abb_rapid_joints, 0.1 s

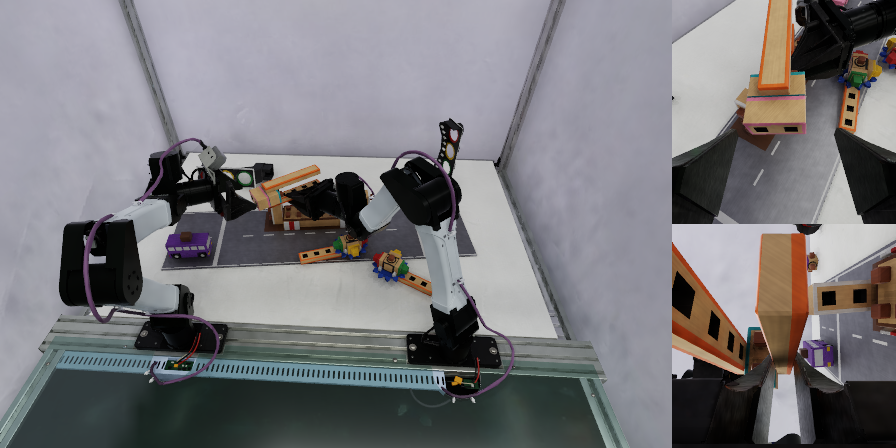R joints 40 116 54 56 -13 88, 362 92 135, 59 80 -11, -7 -9 -99, 15. L joints 6 60 32 8 59 18, 297 198 192, 57 -80 -18, -81 -58 -2, 87. Camera -459 -83 819, 72 5 -69, 6 -100 -1
T_ROB_R: MoveAbsJ [39.6,115.9,53.8,55.8,-13.4,88.4], vmax, fine, tool0;
T_ROB_R: g_MoveTo 15.5;
T_ROB_L: MoveAbsJ [6.1,60.0,31.9,8.3,58.9,18.3], vmax, fine, tool0;
T_ROB_L: g_MoveTo 87.3;

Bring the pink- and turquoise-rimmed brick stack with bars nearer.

T_ROB_R: MoveAbsJ [40.5,116.2,52.5,63.8,-14.5,90.0], vmax, fine, tool0;
T_ROB_R: g_MoveTo 0.0;
T_ROB_L: MoveAbsJ [5.0,61.0,31.5,9.5,57.8,17.2], vmax, fine, tool0;
T_ROB_L: g_MoveTo 87.1;
